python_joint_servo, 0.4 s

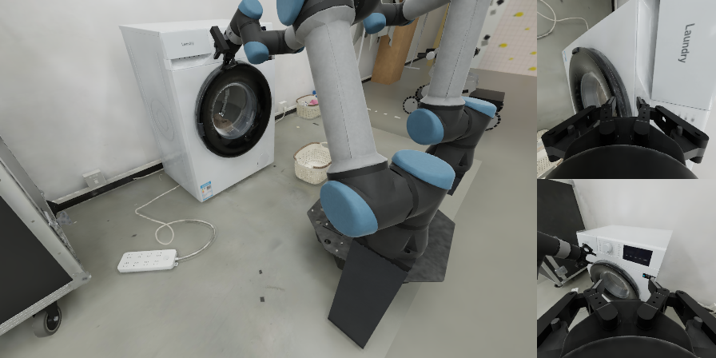R joints -208 -81 103 -162 -39 -33, 694 -243 874, 79 46 -41, 50 -86 -1, 85. L joints -203 -54 74 -157 -74 -105, 871 109 736, 75 -1 -66, 66 0 75, 42. Camera -64 766 948, 56 -57 -60, -71 -70 0
right.servo_j([-3.623, -1.420, 1.801, -2.826, -0.686, -0.568])
right.gripper.move(0.085)
left.servo_j([-3.540, -0.939, 1.300, -2.745, -1.284, -1.840])
left.gripper.move(0.042)

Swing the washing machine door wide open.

left.servo_j([-3.552, -0.912, 1.219, -2.586, -1.299, -1.872])
